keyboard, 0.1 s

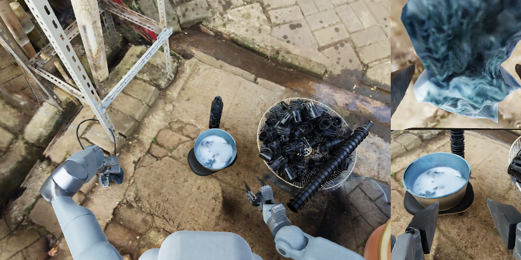R 238 1220 297, -28 51 81, 95 0 33, 54. L -419 1503 388, -1 100 -1, 11 -1 -99, 100. Camera 1519, 1 92 39, 100 -1 0

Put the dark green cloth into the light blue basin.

L> a1
